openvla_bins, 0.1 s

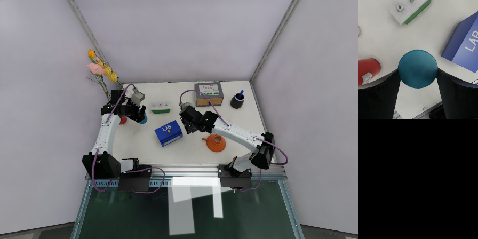R 63 46 856, -24 -4 97, -88 43 -20, 37. L -243 -28 893, 39 -9 92, 82 49 -30, 67. Camera 962, -3 -50 -87

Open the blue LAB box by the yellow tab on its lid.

111 135 126 130 127 125 103 128 128 128 128 128 128 164
